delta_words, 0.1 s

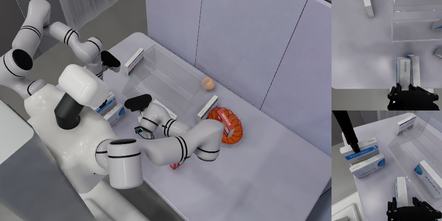R -90 1222 672, -12 91 40, 94 -2 33, 47. L -286 1201 781, -8 100 -4, 70 3 -71, 23. Camera 1315, 0 85 53, 100 1 0

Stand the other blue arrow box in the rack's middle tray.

R right 0 tipaway 0 open 1 L right 11 up 19 away 23 tipaway 2 cw 7 close 6
